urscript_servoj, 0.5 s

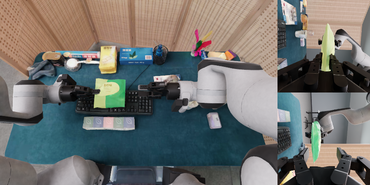R joints -7 5 9 -147 85 89 72, 376 14 267, -10 99 -1, 0 1 100, 60. L joints 38 15 -2 -145 -64 78 27, 361 211 230, 12 -99 6, -1 6 100, 15. Camera 128 -7 856, 38 5 -92, 12 -99 -1
servoj([-0.1274, 0.0926, 0.1502, -2.5668, 1.4897, 1.5493, 1.2617]) # right
rq_move(75) # right
servoj([0.6641, 0.2568, -0.0431, -2.5325, -1.1190, 1.3573, 0.4631]) # left
rq_move(211) # left

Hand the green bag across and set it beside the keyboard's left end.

servoj([-0.1273, 0.0971, 0.1456, -2.5652, 1.4842, 1.5415, 1.2618]) # right
rq_move(76) # right
servoj([0.6651, 0.2599, -0.0394, -2.5279, -1.1123, 1.3508, 0.4618]) # left
rq_move(255) # left
